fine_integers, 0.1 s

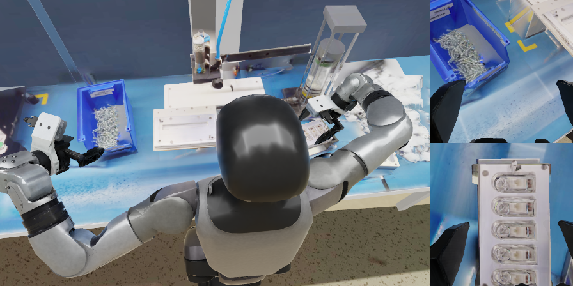R 254 -226 92, -16 48 -86, 95 30 -1, 81. L 166 348 210, 70 -39 -60, -46 -89 4, 81. Camera -185 74 740, 54 -3 -84, -6 -100 0
25401,-22578,9238,-15839,-21588,-4144,8140,16620,34785,20988,25453,-5906,12537,8140

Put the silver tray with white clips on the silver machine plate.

25340,-22791,8090,-15892,-21546,-4108,8140,16622,34777,20990,25452,-5911,12536,8140
